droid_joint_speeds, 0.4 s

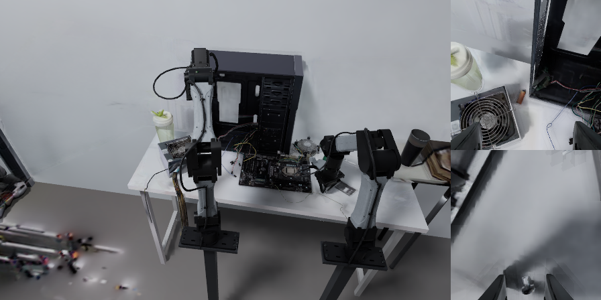R joints 11 104 60 -47 0 -21, 292 -190 17, -2 1 -100, 54 -84 -1, 25. L joints 11 85 111 -68 -3 -3, 364 330 396, 73 20 -66, 26 -97 0, 57. Camera -577 120 979, 74 9 -67, 12 -99 0

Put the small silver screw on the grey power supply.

[0.00, 0.00, -0.05, 0.05, 0.00, 0.00, 0.75, 0.00, 0.00, 0.00, 0.00, 0.00, 0.00, 0.42]
